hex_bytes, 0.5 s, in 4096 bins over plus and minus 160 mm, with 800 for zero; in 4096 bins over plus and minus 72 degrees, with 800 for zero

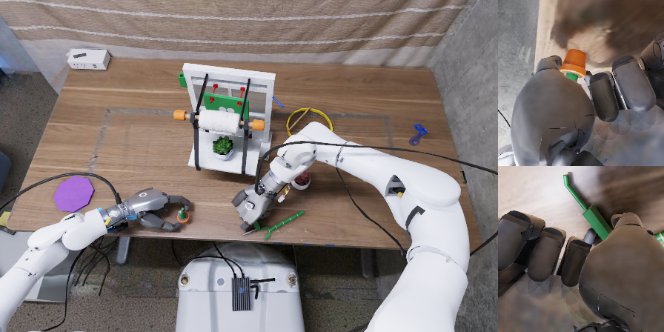R 18 939 291, 6 99 9, 94 -9 34, 29, tips -35 -146 233, -32 -179 233, -14 -149 135, 6 -152 126, 27 -155 120. L -208 924 292, 64 74 -21, 31 1 95, 41, tips -44 142 233, -45 191 234, -9 138 133, 10 140 129, 36 142 125. Camera 947, 0 89 45, 100 0 0

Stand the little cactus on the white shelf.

800800800800800800AB88008008008008008008008008008008008008008008007EF7FA7F97FD8017FEFFF8118207F78127D67F7800800800800800800800800800
